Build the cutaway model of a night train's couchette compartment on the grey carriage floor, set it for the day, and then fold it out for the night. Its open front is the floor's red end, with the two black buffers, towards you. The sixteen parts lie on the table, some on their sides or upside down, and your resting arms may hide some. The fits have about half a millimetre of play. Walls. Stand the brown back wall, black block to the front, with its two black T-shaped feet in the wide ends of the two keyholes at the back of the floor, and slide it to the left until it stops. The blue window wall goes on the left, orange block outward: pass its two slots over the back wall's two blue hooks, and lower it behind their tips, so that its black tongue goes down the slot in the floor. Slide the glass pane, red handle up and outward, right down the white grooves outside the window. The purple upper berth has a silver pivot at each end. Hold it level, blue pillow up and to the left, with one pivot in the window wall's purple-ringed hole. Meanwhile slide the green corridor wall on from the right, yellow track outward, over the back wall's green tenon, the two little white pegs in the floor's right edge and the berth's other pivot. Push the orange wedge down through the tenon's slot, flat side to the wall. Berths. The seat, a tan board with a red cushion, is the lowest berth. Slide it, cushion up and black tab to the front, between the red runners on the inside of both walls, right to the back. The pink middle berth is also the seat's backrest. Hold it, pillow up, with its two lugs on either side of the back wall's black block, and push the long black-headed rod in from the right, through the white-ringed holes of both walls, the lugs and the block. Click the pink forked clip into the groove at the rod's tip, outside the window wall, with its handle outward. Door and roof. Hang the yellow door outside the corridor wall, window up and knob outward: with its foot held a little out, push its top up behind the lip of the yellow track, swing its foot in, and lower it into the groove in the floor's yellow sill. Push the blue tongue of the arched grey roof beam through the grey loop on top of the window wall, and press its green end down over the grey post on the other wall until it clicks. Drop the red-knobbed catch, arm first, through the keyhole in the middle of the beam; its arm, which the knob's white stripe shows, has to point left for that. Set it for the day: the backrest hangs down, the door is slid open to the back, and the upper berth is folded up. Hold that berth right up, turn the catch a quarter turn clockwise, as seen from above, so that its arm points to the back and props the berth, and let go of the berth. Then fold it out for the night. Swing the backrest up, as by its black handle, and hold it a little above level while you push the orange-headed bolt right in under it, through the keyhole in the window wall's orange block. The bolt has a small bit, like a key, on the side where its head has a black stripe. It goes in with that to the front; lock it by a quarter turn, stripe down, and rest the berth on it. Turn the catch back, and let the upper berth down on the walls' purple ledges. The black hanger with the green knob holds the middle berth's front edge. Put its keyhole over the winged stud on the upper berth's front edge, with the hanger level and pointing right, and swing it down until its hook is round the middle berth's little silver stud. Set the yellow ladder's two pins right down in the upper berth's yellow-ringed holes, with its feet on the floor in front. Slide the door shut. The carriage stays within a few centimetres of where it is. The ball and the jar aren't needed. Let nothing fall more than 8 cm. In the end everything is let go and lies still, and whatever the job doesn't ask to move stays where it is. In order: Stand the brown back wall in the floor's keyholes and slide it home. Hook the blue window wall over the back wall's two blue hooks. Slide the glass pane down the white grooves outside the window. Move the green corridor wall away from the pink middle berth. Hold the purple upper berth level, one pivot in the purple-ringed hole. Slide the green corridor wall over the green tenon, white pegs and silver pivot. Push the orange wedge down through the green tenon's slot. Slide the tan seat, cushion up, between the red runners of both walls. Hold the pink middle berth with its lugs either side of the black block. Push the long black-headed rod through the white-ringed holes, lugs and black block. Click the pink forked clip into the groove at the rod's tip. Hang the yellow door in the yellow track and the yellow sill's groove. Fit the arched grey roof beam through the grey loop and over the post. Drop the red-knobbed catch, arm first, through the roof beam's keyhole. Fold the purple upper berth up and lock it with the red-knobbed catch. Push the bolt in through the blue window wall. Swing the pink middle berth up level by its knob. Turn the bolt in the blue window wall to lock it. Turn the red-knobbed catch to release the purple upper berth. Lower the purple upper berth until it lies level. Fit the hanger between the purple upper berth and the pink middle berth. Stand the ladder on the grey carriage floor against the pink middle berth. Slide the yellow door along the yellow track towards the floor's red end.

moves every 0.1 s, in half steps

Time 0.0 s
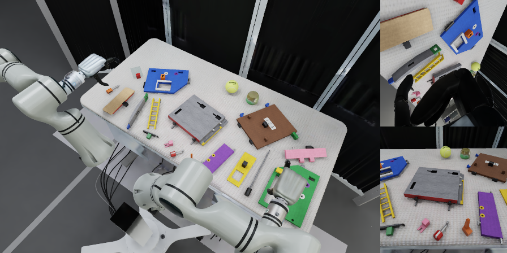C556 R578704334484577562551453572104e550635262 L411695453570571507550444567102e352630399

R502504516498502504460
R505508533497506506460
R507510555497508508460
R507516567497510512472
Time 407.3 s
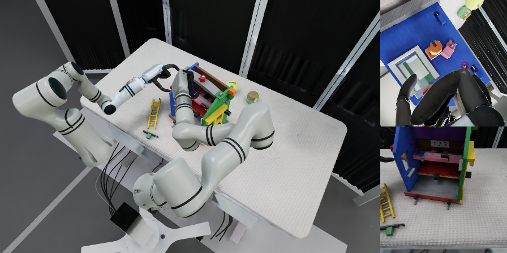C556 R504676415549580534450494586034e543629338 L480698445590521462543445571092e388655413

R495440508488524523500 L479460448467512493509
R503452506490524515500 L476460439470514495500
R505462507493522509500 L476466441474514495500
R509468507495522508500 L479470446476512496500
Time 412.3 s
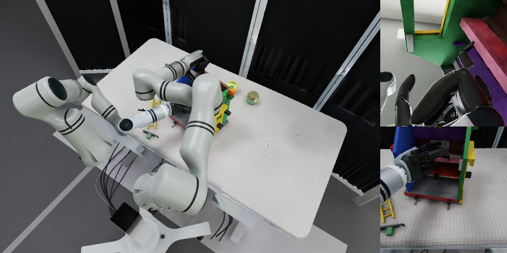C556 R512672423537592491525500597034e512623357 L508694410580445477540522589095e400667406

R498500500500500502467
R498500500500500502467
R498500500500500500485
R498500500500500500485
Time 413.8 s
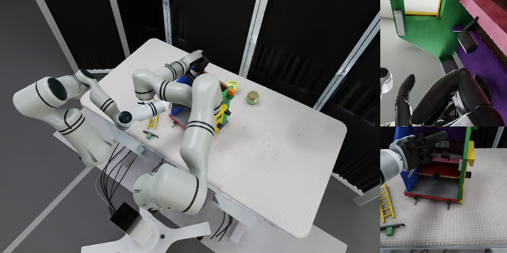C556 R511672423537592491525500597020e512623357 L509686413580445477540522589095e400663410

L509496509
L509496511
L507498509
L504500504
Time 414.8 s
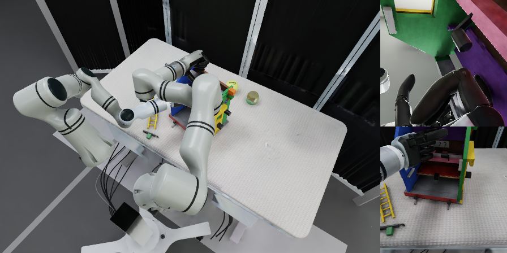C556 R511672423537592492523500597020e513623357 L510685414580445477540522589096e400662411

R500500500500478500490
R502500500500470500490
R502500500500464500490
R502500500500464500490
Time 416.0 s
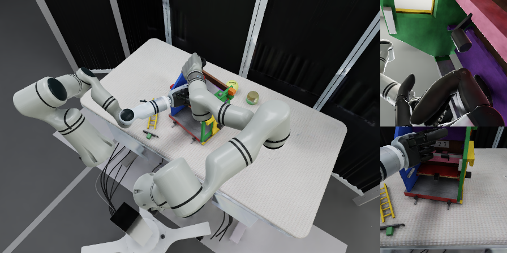C556 R511672424533592519451499587020e549618329 L510685414580445477540522589096e400662411

R502500498500464498490
R502500498500464500490
R502500498500464500490
R500500498500462498490
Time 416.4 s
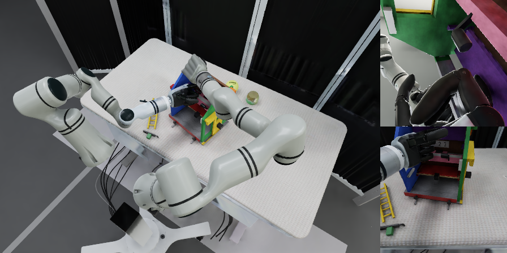C556 R511672424527592527431499572020e554618319 L510685414580445477540522589096e400662411

R500500498500462498490
R500500496500464500490
R500500496500464500490
R498500498500462498490
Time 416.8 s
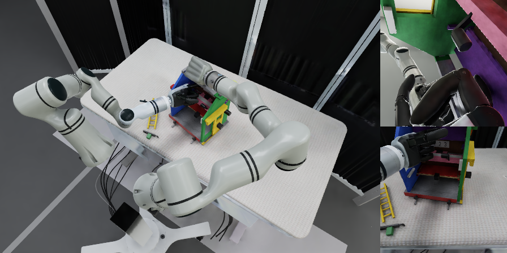C556 R511672424519592533414499552020e555620317 L510685414580445477540522589096e400662411

R498500498500462498490
R496500498500462498490
R496500498500462500490e484530539
R496500498500474500490e487526531
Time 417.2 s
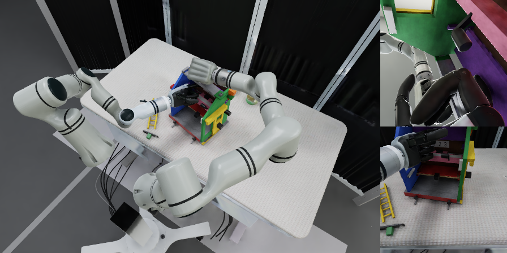C556 R511672424510593537404499529020e553624323 L510685414580445477540522589096e400662411

R496502496500486498490
R498500498500492498490
hold
hold
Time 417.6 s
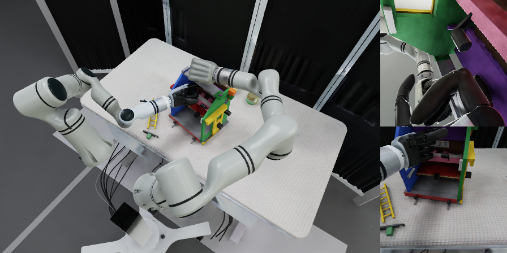C556 R511672424509593537403499525020e552626325 L510685414580445477540522589096e400662411

hold
L494502495498500498500
L489504489
L486510482
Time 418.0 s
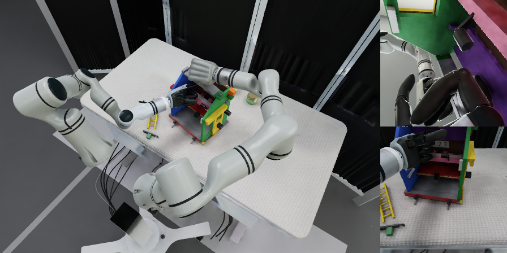C556 R511672424509592537403500525020e552626325 L509686413580444478540522589096e399663410

L486512480
L486516480
L486518482
L489522485
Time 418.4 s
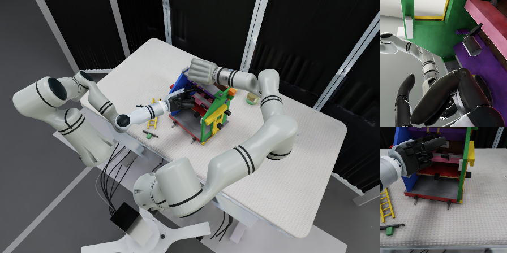C556 R511672423509592537403500524020e552626325 L506689410580444478540522589096e398665408

L491524489
L495516491
L496514496
L498514496
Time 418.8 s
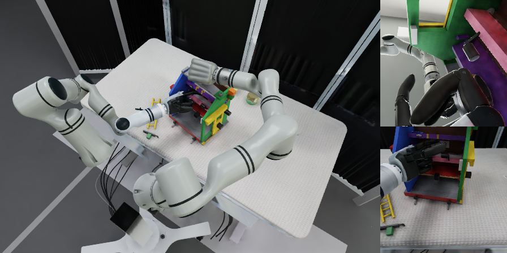C556 R511672423509592537403500524020e552626325 L505692409580444478540522589096e398666407

L498518496
L499516494
L500516496
L502516496
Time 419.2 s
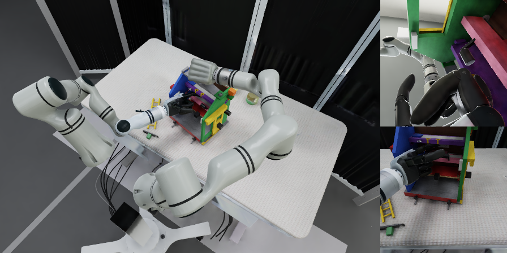C556 R511672423509592537403500524020e552626325 L505695410580444478540522589096e398668406

L500510496e512498501
L501504494e510496503
hold
hold
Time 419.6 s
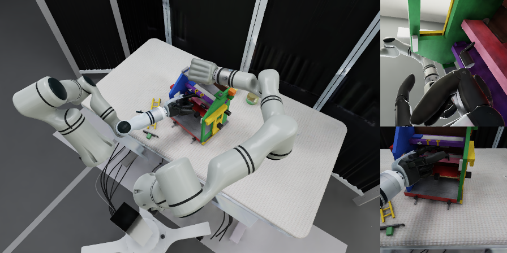C556 R511672423509592537403500524020e552626325 L505695409580444478540522589096e399667406

hold
R502500500500500500520
R502500500500500500520
R500500500500502500515
R502500502502502500505
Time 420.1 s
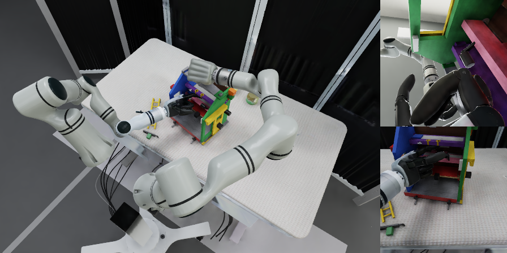C556 R510672423509592537403500524028e552625325 L505696409580444478540522589096e399667406

R506500503
R504500502
hold
hold
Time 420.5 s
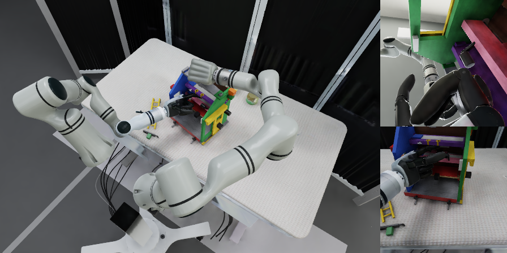C556 R511672423509592537403500524028e552626325 L505696409580444478540522589096e399668406

hold
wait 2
R499492494 L496506498
R497484488 L490514495
R496470480500500498500 L480526494
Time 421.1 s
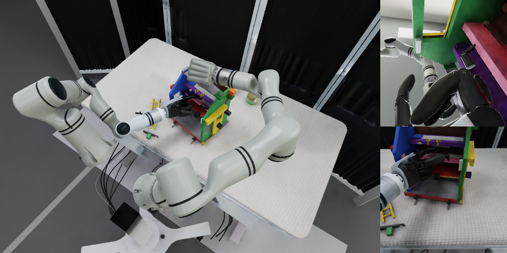C556 R510670421509592538403500524028e553624323 L504697408580444478541522589096e399668405

R495462471503498494500 L475534491
R491464469507492487500 L479532492491498505500
R491470471508488481500 L484526494483498506500
R493482469510482477500 L492512499471498507500
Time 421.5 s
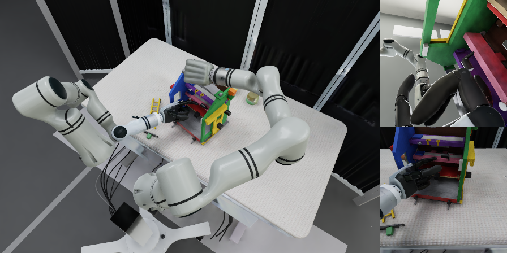C556 R508663415515589543402508517028e555618318 L500703406582445483539531587096e397669404

R495490469515480473500 L495504506465498511500
R506510462515478473500 L499496508463496510460
R520522460515476475500 L501496508463496510460
R531534455512474477500 L498498504461494506460
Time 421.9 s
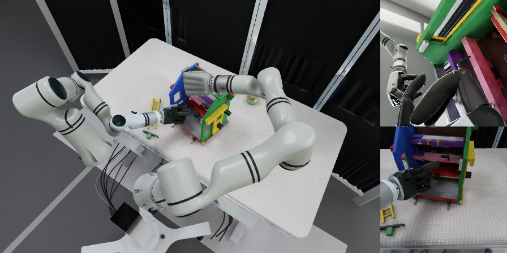C556 R509666408522579557403525502028e556616313 L500704407586449500533556576051e394664408

R533538451512474477500 L492502503463492504477
R537542451512476477500 L488508499461490504493
R535542451510474477500 L486508499462488502500
R533542451510474477500 L484510496462488502500
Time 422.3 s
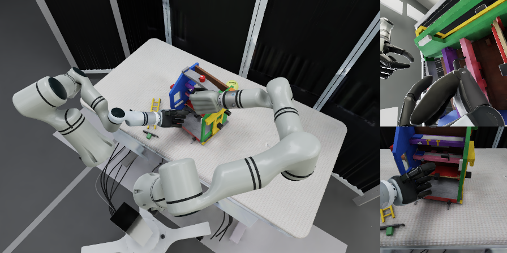C556 R516673398522569569410542487028e558618308 L497706406587454520527576559033e393661410

R535542451512474477500 L482512498462488502500
R533544451513476475500 L484510498462488502500
R533544451513478475500 L484510498462486502500
R531548455513486471500 L484510498464486502500
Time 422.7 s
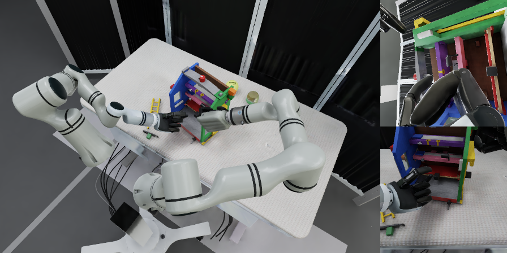C556 R522682389521557580422559478028e559620302 L494708405585464539520590538033e390659411

R528552461515492469500 L484510498464488502500
R525560472517494468500e503516454 L482510498462488500500
R522568482517494468500 L482508498462486498500
R515570491517488470500 L480508498464486494500
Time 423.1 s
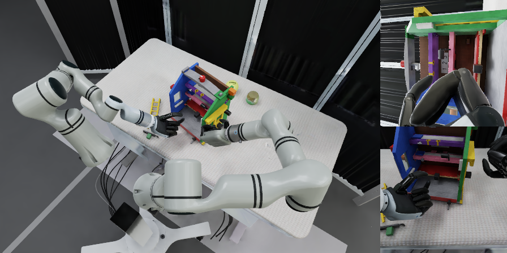C556 R526694384526541587439578482028e559623294 L490711404581477554518597514033e387656412

R510572497515486471500 L478508498467486493500
R506548499510492483500 L484506500480490494500
R504544498510490481500 L482504498481490490500
R506554501515486473500 L476508496471486485500
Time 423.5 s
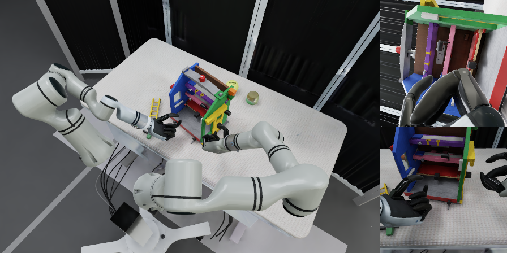C556 R527705384524528593455588486028e560628294 L487712402575483564524597497033e379657409

R504556500515482471500 L470512495467482485500
R504546504515480471500 L468514497467482485500
R501540506515478471500 L469512493465482484500
R499538506515478469500 L469512493467482485500
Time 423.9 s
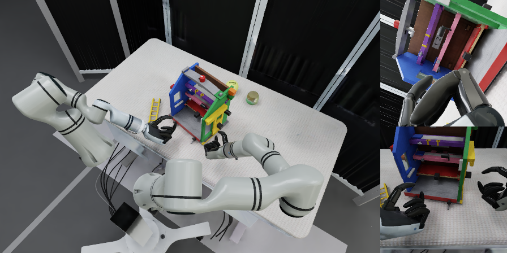C556 R528715385515513598476597491028e559632295 L480715401564492576536591479033e368659400

R499538506513478469500 L469512493467482485500
R499538506515478469500 L469514493467482485500
R503532514513480475500 L471512493466482482500
R504526522510482479500 L469512493466482482500
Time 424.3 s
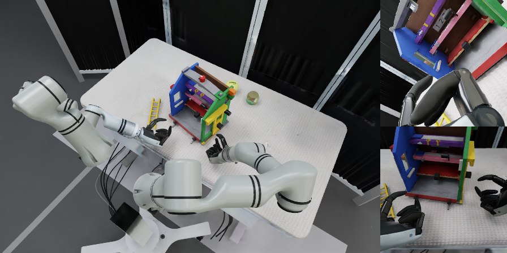C556 R528722388501501600497600499028e559635300 L474717399553507585551577462033e359660390

R510514539507492487500 L469512493467484485500
R510508543503496494500 L469512493467484485500
R509502535 L469512493467482485500
R506502521 L469514493467482485500
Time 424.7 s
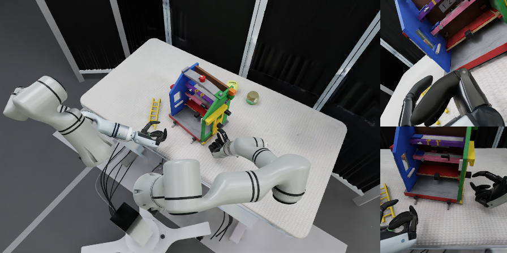C556 R530723394499500600500600500028e558637304 L467720397544522587564560453033e355660384

R503502508 L471512493467482485500
L469512493465482484500
L469512491466482482500
L469512491468482483500
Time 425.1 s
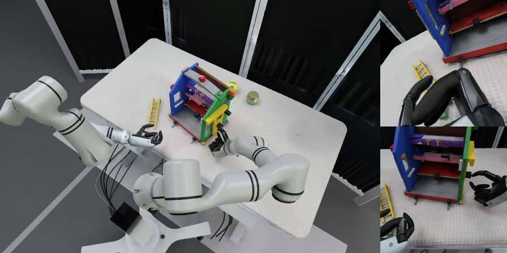C556 R530723395499500600500600500028e558638305 L461722396536538585576540449033e353661379

L471510491467482485500
L471510493467484485500
L471510493468484483500
L469512493468482483500
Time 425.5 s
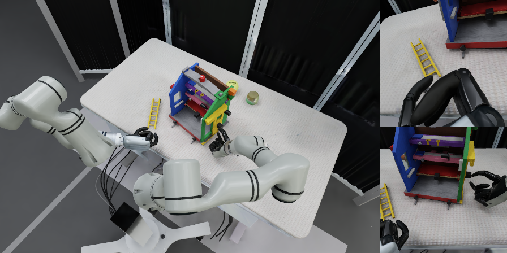C556 R530723395499500600500600500028e558637305 L456724394532552579585521451033e352661375

L471512491467482485500
L473512493469484485500
L484506496483490490500
L492510499490494495500
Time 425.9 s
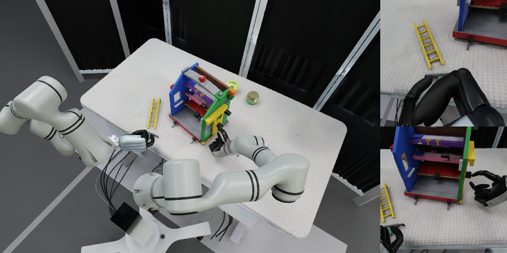C556 R530723395499500600500600500028e558637305 L452727393530562572590506457033e353663372

L494514501490494495500
L492516503492494495500
L494512501492496495500
L498512502
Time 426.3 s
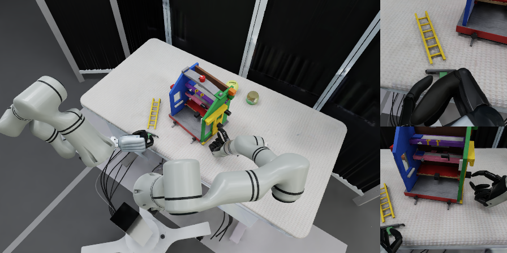C556 R530723395499500600500600500028e558637305 L450730393530566569591501460033e354665372

L502512504
L502512504
L502508504
L500502504
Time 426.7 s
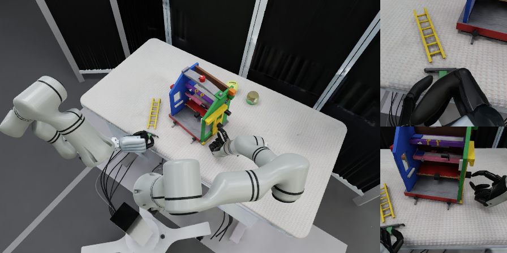C556 R530723395499500600500600500028e558637305 L451732394530566569591501459033e356666372

hold
hold
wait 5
L502514504
L503524508
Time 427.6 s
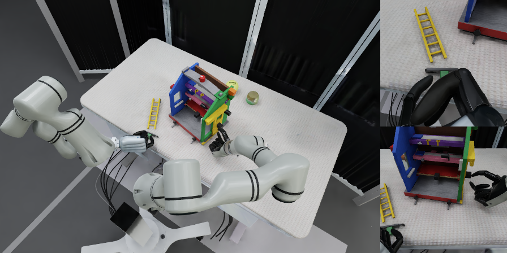C556 R530723395499500600500600500028e558637305 L450734395530566569592501460033e357667372

L505524509
L506510505
L504510502
L504512502
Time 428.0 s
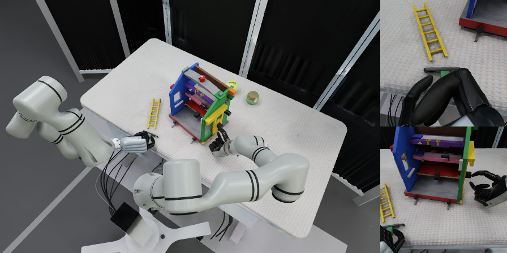C556 R530723395499500600500600500028e558637305 L451737396530566569592501460033e359670373

L504514504
L506510505
L506512505
L506510503
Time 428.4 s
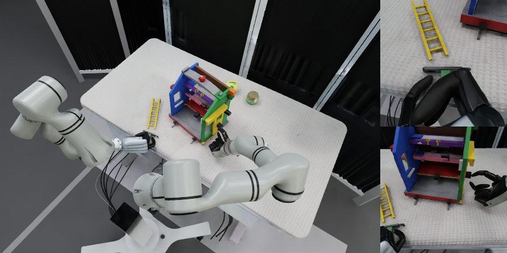C556 R530723395499500600500600500029e558637305 L451740397530566569592501460033e361671373

L504504500
hold
L502500498500500500467
L502500498500500500467
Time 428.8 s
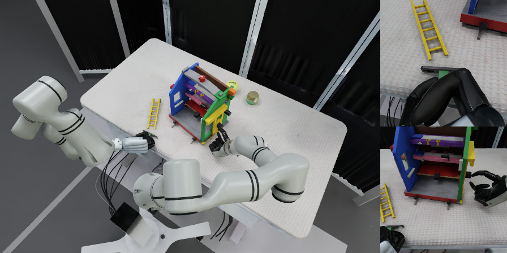C556 R530723395499500600500600500029e558637305 L451740397530566569592501460014e362672373

L502500498500500500491
L502500498500500500491
L502500498500500500491
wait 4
L500490500
L500480500
